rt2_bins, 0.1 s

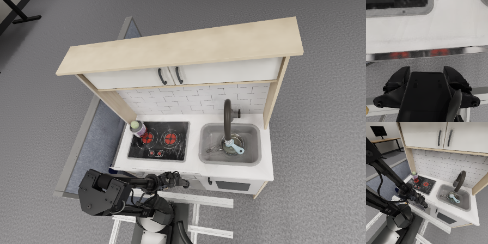R 120 -36 -3, 19 -8 -98, -4 -100 7, 51. Camera 5 -251 746, 44 28 -85, 15 -96 -24

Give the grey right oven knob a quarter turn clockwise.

0 127 131 134 125 135 130 0
